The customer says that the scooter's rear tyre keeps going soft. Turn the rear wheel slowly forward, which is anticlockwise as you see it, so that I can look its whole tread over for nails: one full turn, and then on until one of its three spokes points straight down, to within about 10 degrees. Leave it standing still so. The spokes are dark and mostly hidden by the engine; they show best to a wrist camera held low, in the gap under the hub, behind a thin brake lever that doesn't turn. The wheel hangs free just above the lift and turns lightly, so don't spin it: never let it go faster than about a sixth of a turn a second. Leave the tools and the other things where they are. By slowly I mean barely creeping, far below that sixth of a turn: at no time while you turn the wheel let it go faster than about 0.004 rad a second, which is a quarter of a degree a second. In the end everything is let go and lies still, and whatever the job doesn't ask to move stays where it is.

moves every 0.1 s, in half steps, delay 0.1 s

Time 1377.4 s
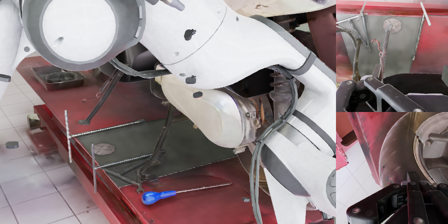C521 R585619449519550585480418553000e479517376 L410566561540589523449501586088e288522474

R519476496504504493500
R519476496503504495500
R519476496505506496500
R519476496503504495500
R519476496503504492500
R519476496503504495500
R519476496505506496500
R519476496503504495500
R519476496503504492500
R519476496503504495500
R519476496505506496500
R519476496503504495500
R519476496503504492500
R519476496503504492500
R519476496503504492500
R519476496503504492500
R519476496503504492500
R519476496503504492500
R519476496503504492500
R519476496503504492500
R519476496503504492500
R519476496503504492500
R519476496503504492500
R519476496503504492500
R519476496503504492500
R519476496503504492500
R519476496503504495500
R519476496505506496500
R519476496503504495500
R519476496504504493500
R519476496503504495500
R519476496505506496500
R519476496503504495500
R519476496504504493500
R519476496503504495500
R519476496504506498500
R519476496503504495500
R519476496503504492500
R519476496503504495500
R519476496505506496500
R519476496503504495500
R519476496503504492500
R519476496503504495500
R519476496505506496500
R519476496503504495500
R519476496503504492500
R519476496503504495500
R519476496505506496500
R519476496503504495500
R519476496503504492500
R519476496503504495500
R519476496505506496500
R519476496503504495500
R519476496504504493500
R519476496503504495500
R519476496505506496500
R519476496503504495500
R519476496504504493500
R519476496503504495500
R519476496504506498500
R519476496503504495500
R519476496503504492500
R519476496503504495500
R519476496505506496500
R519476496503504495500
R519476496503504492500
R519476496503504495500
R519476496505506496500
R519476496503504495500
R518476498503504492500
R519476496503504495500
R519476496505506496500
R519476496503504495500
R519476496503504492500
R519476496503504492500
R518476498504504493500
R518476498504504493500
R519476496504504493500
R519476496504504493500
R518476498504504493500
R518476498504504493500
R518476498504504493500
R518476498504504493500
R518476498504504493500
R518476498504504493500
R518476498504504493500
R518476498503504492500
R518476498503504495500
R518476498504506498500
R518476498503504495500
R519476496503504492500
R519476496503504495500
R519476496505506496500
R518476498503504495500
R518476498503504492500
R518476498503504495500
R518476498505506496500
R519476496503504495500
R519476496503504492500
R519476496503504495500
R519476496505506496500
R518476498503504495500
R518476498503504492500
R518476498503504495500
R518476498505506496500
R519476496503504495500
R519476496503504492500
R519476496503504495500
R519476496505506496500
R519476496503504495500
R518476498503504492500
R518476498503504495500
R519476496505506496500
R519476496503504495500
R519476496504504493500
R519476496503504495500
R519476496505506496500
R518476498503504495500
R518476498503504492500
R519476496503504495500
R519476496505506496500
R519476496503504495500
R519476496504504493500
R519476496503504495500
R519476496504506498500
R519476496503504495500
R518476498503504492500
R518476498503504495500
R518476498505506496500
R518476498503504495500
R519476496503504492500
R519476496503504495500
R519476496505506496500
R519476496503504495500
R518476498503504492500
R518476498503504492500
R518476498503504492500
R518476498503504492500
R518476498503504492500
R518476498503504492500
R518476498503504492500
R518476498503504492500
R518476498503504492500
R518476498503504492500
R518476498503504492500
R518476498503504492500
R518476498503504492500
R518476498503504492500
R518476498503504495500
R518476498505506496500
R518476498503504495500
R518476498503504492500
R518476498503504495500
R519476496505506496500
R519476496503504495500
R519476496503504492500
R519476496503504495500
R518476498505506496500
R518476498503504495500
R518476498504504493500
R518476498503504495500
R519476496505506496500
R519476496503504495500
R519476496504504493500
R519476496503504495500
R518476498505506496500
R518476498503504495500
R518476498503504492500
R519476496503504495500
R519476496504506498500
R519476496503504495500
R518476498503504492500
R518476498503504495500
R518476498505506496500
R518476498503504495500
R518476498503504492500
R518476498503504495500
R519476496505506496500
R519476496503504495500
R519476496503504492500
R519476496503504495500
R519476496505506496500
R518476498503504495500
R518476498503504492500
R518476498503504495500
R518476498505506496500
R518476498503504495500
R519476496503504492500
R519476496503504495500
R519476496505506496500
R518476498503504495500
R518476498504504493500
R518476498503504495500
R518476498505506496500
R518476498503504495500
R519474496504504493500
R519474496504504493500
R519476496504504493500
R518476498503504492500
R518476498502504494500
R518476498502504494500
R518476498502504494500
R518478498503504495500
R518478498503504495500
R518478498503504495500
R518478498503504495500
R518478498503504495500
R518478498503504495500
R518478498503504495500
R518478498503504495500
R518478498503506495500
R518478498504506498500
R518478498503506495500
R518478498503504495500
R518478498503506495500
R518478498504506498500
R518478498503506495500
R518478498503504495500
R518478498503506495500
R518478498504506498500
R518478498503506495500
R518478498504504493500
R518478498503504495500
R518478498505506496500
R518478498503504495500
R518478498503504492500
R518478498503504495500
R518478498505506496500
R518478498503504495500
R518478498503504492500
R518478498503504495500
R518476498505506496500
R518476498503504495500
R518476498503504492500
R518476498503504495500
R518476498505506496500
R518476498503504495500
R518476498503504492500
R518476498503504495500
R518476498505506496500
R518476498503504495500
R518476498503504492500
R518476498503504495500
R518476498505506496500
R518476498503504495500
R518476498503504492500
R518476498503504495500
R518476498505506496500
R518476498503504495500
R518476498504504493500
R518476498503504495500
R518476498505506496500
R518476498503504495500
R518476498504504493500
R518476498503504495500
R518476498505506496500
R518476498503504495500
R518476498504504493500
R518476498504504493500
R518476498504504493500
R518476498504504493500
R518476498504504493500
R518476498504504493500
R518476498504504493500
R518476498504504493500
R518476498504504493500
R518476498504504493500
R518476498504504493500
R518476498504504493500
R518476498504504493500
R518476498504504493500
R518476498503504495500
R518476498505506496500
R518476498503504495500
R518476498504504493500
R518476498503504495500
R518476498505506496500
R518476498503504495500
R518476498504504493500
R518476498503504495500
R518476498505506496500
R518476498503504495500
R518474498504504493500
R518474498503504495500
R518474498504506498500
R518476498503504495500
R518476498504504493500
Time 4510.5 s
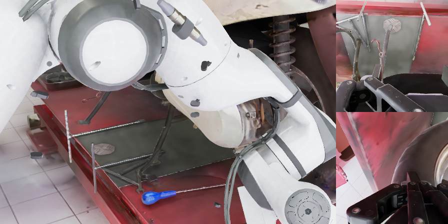C521 R576637463519549585478418553000e484523382 L410566561540589523449501586088e288522474

R526478491503506499500
R526478491503508499500
R524478492503506499500
R524478492502506497500
R524478492503506499500
R524478492504508501500
R524478492503506499500
R524478492502506497500
R524478492503506499500
R524478492504508501500
R524478492503506499500
R524478492504506498500
R524478492503506499500
R524478492504508501500
R524478492503506499500
R524478492504506498500
R524478492503508499500
R524478492504508501500
R524478492503508499500
R524478492504506498500
R524478492503508499500
R524478492504508501500
R524478492503508499500
R524478492504506498500
R524478492503508499500
R524478492504508501500
R524478492503508499500
R524478492504506498500
R524478492503508499500
R524478492504508501500
R524478492503508499500
R524478492504506498500
R524478492503508499500
R524478492504508501500
R524478492503508499500
R524478492504506498500
R524478492503508499500
R524478492504508501500
R524478492503508499500
R524478492504506498500
R526478491503508499500
R526478491504508501500
R526478491503508499500
R526478491504506498500
R526478491504506498500
R526478491504506498500
R524478492504506498500
R524478492502506497500
R524478492502506497500
R524478492502506497500
R524478492502506497500
R524478492502506497500
R524478492502506497500
R524478492502506497500
R524478492502506497500
R524478492502506497500
R524478492502506497500
R524478492503508499500
R524478492504508501500
R524478492503508499500
R524478492502506497500
R524478492503508499500
R524478492504508501500
R524478492503508499500
R524478492502506497500
R526478491503508499500
R526478491504508501500
R526478491503508499500
R526478491502506497500
R526478491503508499500
R526478491504508501500
R524478492503508499500
R524478492504506498500
R526478491503508499500
R526478491504508501500
R526478491503506499500
R526478491502506497500
R526478491503506499500
R524478492504508501500
R524478492503508499500
R524478492504506498500
R524478492503508499500
R524478492504508501500
R524478492503508499500
R524478492504506498500
R524478492503508499500
R524478492504508501500
R524478492503508499500
R524478492504506498500
R524478492503508499500
R524478492504508501500
R524478492503508499500
R524478492504506498500
R524478492503508499500
R524478492504508501500
R524478492503508499500
R524478492504506498500
R524478492503508499500
R524478492504508501500
R524478492503508499500
R524478492504506498500
R524478492503508499500
R526478491504508501500
R526478491503508499500
R524478492504506498500
R524478492504506498500
R524478492504506498500
R524478492504506498500
R524478492504506498500
R524478492504506498500
R524478492504506498500
R524478492504506498500
R524478492504506498500
R524478492504506498500
R524478492504506498500
R524478492504506498500
R524478492504506498500
R524478492504506498500
R524478492503508499500
R526478491504508501500
R526478491503508499500
R526478491504506498500
R526478491503508499500
R526478491504508501500
R526478491503508499500
R524478492504506498500
R524478490503508499500
R524478490504508501500
R524478490503508499500
R523478491504506498500
R523478491503508499500
R523478491504508501500
R523478491503508499500
R523478491504506498500
R523478491503508499500
R523478491504508501500
R523478491503508499500
R523478491504506498500
R523478491503508499500
R523478491504508501500
R523478491503508499500
R523478491504506498500
R524478490503508499500
R523478491504508501500
R524478490503508499500
R523478491504506498500
R523478491503508499500
R523478491504508501500
R523478491503508499500
R523478491504506498500
R523478491503508499500
R523478491504508501500
R523478491503508499500
R523478491504506498500
R524478490503506499500
R524478490504508501500
R523478491503508499500
R523478491504506498500
R523478491503508499500
R523478491503508502500
R523478491503508499500
R523478491504506498500
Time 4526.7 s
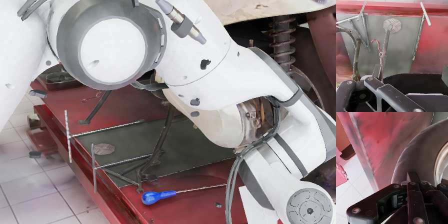C521 R577636462519549585478418553000e484523382 L410566561540589523449501586088e288522474

R523478491503506499500
R523478491504508501500
R523478491503506499500
R523478491504506498500
R523478491504506498500
R523478491504506498500
R523478491504506498500
R523478491504506498500
R523478491504506498500
R523478491504506498500
R523478491504506498500
R523478491504506498500
R523478491504506498500
R523478491504506498500
R523478491504506498500
R523478491504506498500
R523478491504506498500
R523478491503506499500
R523478491504508501500
R523478491503506499500
R523478491504506498500
R523478491503506499500
R523478491504508501500
R523478491503506499500
R523478491504506498500
R523478491503506499500
R523478491504508501500
R523478491503506499500
R523478491504506498500
R523478491503506499500
R523478491504508501500
R523478491503506499500
R523478491504506498500
R523478491503506499500
R523478491504508501500
R522478493503506499500
R522478493504506498500
R523478491503506499500
R523478491504508501500
R522478493503506499500
R522478493504506498500
R523478491504506501500
R523478491504508501500
R522478493504506501500
R522478493504506498500
R522478493503506499500
R522478493503508502500
R522478493503506499500
R522478493504506498500
R522478493503506499500
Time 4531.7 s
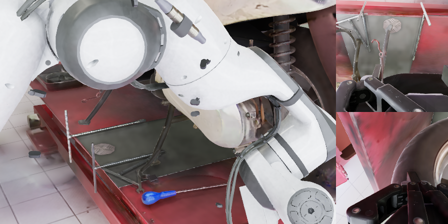C521 R577636461519549585478418553000e484523382 L410566561540589523449501586088e288522474

R522478493504508501500
R522478493503506499500
R522478493504506498500
R522478493503506499500
R522478493504508501500
R522478493503506499500
R522478493504506498500
R523478491503506499500
R523478491504508501500
R522478493503506499500
R522478493504506498500
R523478491503506499500
R523478491504508501500
R522478493503506499500
R522478493504506498500
R522478493504506498500
R522478493504506498500
R522478493504506498500
R522478493504506498500
R522478493504506498500
R522478493504506498500
R522478493504506498500
R522478493504506498500
R522478493504506498500
R522478493504506498500
R522478493504506498500
R522478493504506498500
R522478493504506498500
R522478493503506499500
R522478493504508501500
R523478491503506499500
R523478491504506498500
R522478493503506499500
R522478493504508501500
R522478493503506499500
R522478493504506498500
R523478491503506499500
R523478491504508501500
R522478493503506499500
R522478493504506498500
R522478493503506499500
R523478491504508501500
R523478491503506499500
R522478493504506498500
R523478491503506499500
R523478491504508501500
R522478493503506499500
R522478493504506498500
R523478491503506499500
R523478491504508501500
R523478491503506499500
R522478493504506498500
R522478493503506499500
R522478493504508501500
R522478493503506499500
R522478493504506498500
R522478493503506499500
R523478491504508501500
R523478491503506499500
R522478493504506498500
R523478491503506499500
R523478491504508501500
R522478493504506501500
R522478493504506498500
R522478493504506501500
R522478493504508501500
R522478493503506499500
R522478493504506498500
R522478493503506499500
R522478493504508501500
R522478493503506499500
R522478493504506498500
R522478493503506499500
R523478491504508501500
R523478491503506499500
R522478493504506498500
R522478493504506498500
R522478493504506498500
R522478493504506498500
R522478493504506498500
R522478493504506498500
R522478493504506498500
R522478493504506498500
R522478493504506498500
R522478493504506498500
R522478493504506498500
R522478493504506498500
R522478493504506498500
R522478493504506498500
R522478493504506501500
R523478491504508501500
R523478491503506499500
R522478493504506498500
R522478493503506499500
R522478493504508501500
R522478493503506499500
R522478493504506498500
R522478493503506499500
R522478493504508501500
R522478493503506499500
R522478493504506498500
R522478493503506499500
R523478491504508501500
R523478491503506499500
R522478493504506498500
R522478493504506501500
R523478491503508502500
R522478493504506501500
R522478493504506498500
R522478493503506499500
R522478493504508501500
R522478493503506499500
R522478493504506498500
R522478493503506499500
R523478491504508501500
R523478491503506499500
R522478493504506498500
R523478491503506499500
R523478491504508501500
R522478493503506499500
R522478493504506498500
R522478493503506499500
R522478493504508501500
R522478493503506499500
R522478493504506498500
R523478491503506499500
R523478491504508501500
R523478491503506499500
R522478493504506498500
R522478493503506499500
R522478493504508501500
R522478493503506499500
R522478493504506498500
R522478493503506499500
R523478491504508501500
R523478491503506499500
R522478493504506498500
R522478493504506498500
R522478493504506498500
R522478493504506498500
R522478493504506498500
R522478493504506498500
R522478493504506498500
R522478493504506498500
R522478493504506498500
R522478493504506498500
R522478493504506498500
R522478493504506498500
R522478493504506498500
R522478493504506498500
R522478493503506499500
R523478491504508501500
R522478493503506499500
R522478493504506498500
R523478491503506499500
R523478491504508501500
R522478493503506499500
R522478493504506498500
R522478493503506499500
R523478491504508501500
R523478491503506499500
R522478493504506498500
R522478493503506499500
R522478493504508501500
R522478493503506499500
R522478493504506498500
R523478491503506499500
R523478491504508501500
R522478493503506499500
R522478493504506498500
R522478493504506501500
R523478491504508501500
R522478493504506501500
R522478493504506498500
R522478493503506499500
R522478493504508501500
R522478493503506499500
R522478493504506498500
R522478493503506499500
R522478493504508501500
